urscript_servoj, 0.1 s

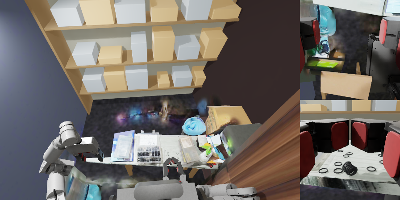R joints -81 103 100 51 -17 -136 -26, 370 -147 65, 99 4 10, 4 -100 -1, 2. L joints -148 -62 126 -112 -73 133 -65, 376 428 144, -1 0 -100, -4 -100 0, 106. Camera -47 22 1266, 65 -3 -76, -7 -100 -2
servoj([-1.4208, 1.8029, 1.7433, 0.8968, -0.2993, -2.3800, -0.4520]) # right
rq_move(249) # right
servoj([-2.5835, -1.0899, 2.2005, -1.9634, -1.2662, 2.3263, -1.1302]) # left
rq_move(0) # left

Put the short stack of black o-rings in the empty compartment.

servoj([-1.4052, 1.8128, 1.6623, 0.9295, -0.2175, -2.3857, -0.3888]) # right
rq_move(250) # right
